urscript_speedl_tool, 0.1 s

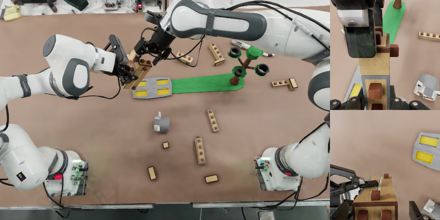R -90 698 470, -57 77 -29, 74 63 24, 86. L -144 742 437, 54 82 17, 39 -6 -92, 31. Camera 1032, -1 94 35, 100 1 0

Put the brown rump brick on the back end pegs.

speedl(in_tool([0.000, 0.000, 0.000, 0.00, 0.00, 0.00]), a=5) # right
rq_move(0) # right
speedl(in_tool([0.000, 0.000, 0.000, 0.00, 0.00, 0.00]), a=5) # left
rq_move(254) # left
